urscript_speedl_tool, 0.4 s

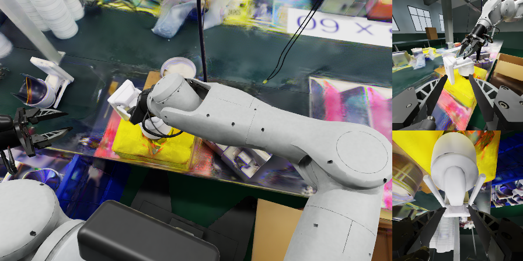R -174 587 328, -54 74 40, -60 -1 -80, 56. L -370 559 259, 85 28 44, 46 0 -89, 54. Camera 818, 0 93 38, 100 0 0

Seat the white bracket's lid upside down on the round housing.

speedl(in_tool([-0.034, 0.028, -0.075, 0.00, 0.00, 0.00]), a=5) # right
rq_move(75) # right
speedl(in_tool([-0.001, 0.000, 0.000, 0.00, 0.00, 0.00]), a=5) # left
rq_move(86) # left
